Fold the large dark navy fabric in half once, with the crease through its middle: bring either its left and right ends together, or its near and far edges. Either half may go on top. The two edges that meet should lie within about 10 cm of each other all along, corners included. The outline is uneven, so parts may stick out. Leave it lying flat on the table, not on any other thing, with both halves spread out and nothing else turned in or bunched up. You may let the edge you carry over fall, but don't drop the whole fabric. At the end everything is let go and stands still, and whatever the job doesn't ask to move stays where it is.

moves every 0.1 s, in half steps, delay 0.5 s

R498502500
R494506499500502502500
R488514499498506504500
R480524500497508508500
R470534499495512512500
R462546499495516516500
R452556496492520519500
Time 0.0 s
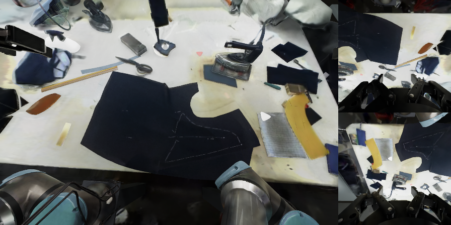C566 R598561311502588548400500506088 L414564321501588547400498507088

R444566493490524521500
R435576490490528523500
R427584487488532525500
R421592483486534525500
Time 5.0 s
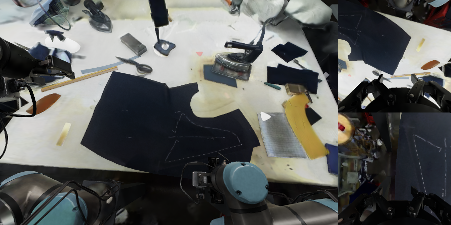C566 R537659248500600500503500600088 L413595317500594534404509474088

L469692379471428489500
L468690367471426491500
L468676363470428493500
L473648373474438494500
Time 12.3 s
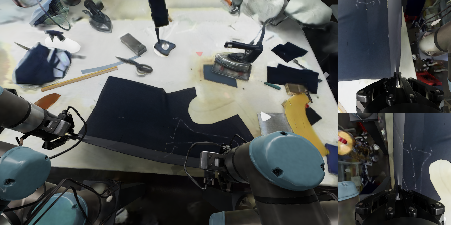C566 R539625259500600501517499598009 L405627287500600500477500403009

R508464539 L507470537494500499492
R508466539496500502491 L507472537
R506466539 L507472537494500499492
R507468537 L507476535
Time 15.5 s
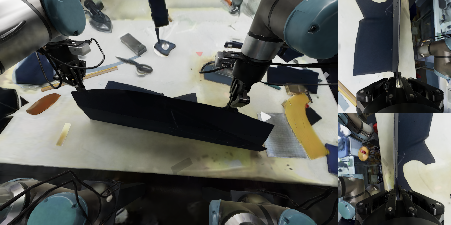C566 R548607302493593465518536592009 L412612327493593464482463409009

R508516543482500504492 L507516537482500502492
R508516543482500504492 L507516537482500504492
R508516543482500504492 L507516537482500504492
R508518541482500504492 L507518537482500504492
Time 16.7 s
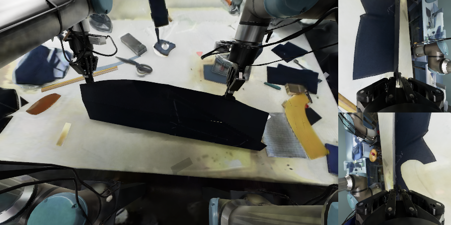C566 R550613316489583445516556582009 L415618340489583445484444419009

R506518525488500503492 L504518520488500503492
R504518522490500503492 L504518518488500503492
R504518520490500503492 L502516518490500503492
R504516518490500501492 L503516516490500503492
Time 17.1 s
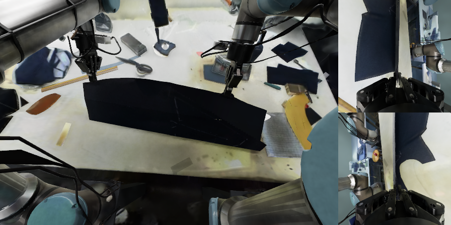C566 R551617321488579440515562577009 L416621343488578439484438423009

R502516518490500501492 L503514516492500501492
R503514516492500501492 L503512514492500501492
R503512514492500501492 L503512512492500501492
R503510512494500501492 L503510510494500501492
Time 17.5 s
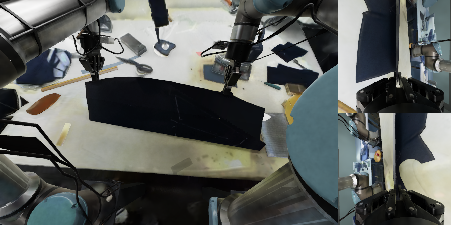C566 R552619323488576436514565574009 L416623346487575435485434426009

R503508512494500501492 L503508510494500501492
R503508512 L501508508
R503506510496500502492 L501506508494500501492
R501506510 L501506508
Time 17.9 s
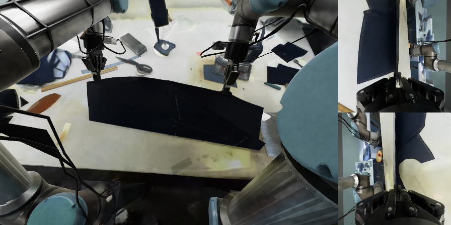C566 R552621325487573433514568572009 L417625348486573433486431429009

R501506508496500502492 L501506508
R501504508 L501504506
R501504506 L501504506496500500492
R501504506496502500492 L501504506
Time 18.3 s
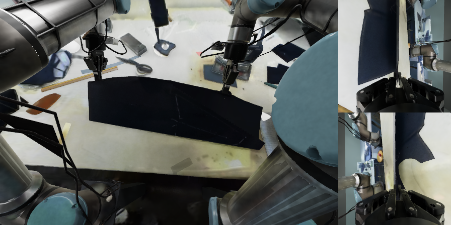C566 R552623327487571431514570570009 L417626349486571431486429431009

R501504506 L501504506
R501504506 L501504506
R501502508496500500492 L502504504496500500492
R501502508 L502504504
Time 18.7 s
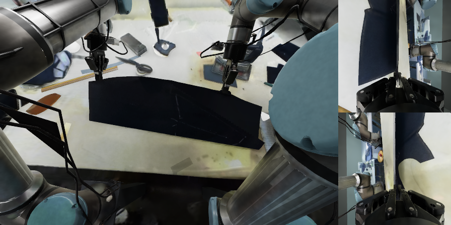C566 R553624328486570430513571569009 L417627350486570430486428432009

R501502508 L502502504
R501504506496500502492 L502502504
R501504506 L500502504498498502492
R502502504 L500502504
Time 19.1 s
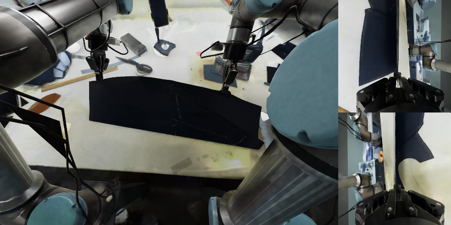C566 R553625328486569429514572568009 L417628350486569429486427433009

hold
hold
hold
hold
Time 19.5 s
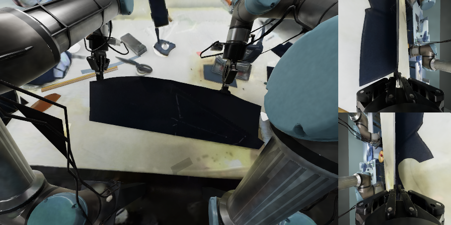C566 R553625329486568428513573567009 L417629351486568428486427434009

hold
hold
hold
hold
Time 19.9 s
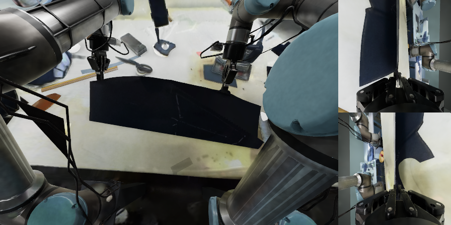C566 R553626329486567427513574566009 L417629351486567428487426434009

hold
R500498502500500500540 L500498502500502500540
R500498502500500500540 L502498502500502500540
R501494506500500500540 L501494506500502500540
R501490510500500500540 L503490510500500500540
R502480520500500500537 L504478520500500500537
R505468529500500500522 L505468529500500500523
R507444535500500500507 L507444535500500500509
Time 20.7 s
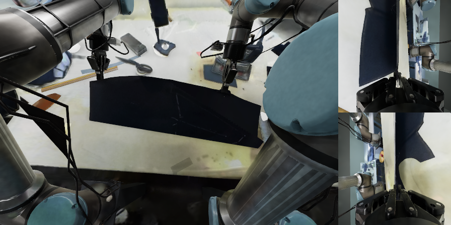C566 R553625329486567428513574566009 L417629351486567427487426434009

R506422539 L508422539
R507392533 L507392533
R506370527 L506368527
R505392516 L505392516
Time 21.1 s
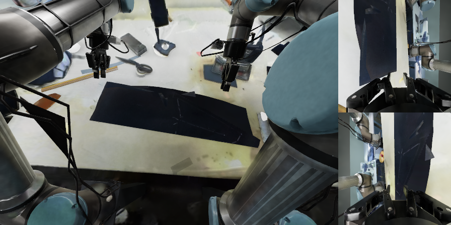C566 R553623331486567428513574566049 L417627353486567428487426434049

R503422508 L503422510
R502456504 L502456504
R502478502 L500478502
R502490500 L500490500
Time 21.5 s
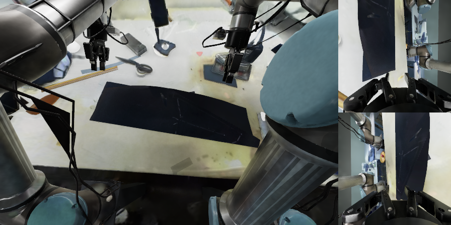C566 R554613335486568428513574566053 L418617357486567428487426434053

R500496500
hold
hold
hold
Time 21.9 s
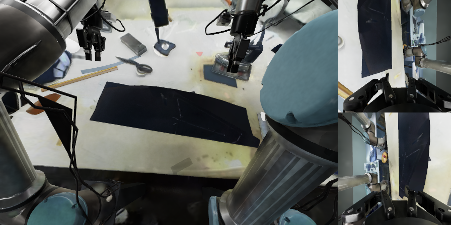C566 R554604337485567428513574566053 L419607358486567428487426434053

hold
hold
hold
hold
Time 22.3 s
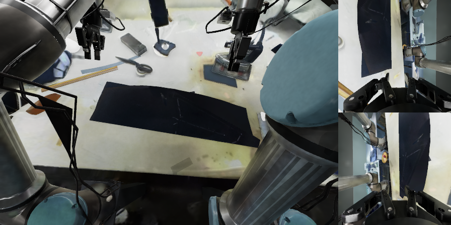C566 R554603337486568428513574566053 L419607358486567427487426434053

hold
hold
hold
hold
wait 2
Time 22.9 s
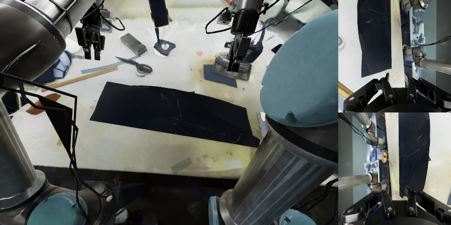C566 R554604337486567428513574566053 L419607358486567427487426434053

hold
hold
hold
hold
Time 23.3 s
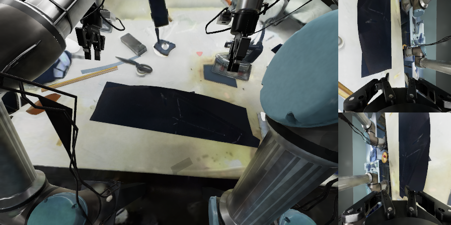C566 R554604337486567428513574566053 L419607358486567427487426434053

done
